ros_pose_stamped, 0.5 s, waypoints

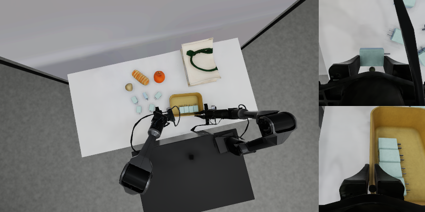R 230 -127 63, 12 78 -61, 99 -11 5, 8. L 261 142 106, 0 6 -100, 100 -5 0, 47. Camera 291 124 895, 6 -1 -100, -20 -98 -1
right_pose: {position: {x: 0.2296, y: -0.1275, z: 0.0629}, orientation: {x: -0.662, y: -0.607, z: -0.342, w: 0.275}}
right_gripper: {position: 0.0080}
left_pose: {position: {x: 0.2613, y: 0.1423, z: 0.1062}, orientation: {x: -0.723, y: -0.690, z: -0.022, w: 0.024}}
left_gripper: {position: 0.0472}

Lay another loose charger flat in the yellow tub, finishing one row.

right_pose: {position: {x: 0.2295, y: -0.1275, z: 0.0629}, orientation: {x: -0.662, y: -0.607, z: -0.342, w: 0.275}}
right_gripper: {position: 0.0021}
left_pose: {position: {x: 0.2809, y: 0.0626, z: 0.1198}, orientation: {x: -0.732, y: -0.680, z: 0.001, w: 0.041}}
left_gripper: {position: 0.0412}
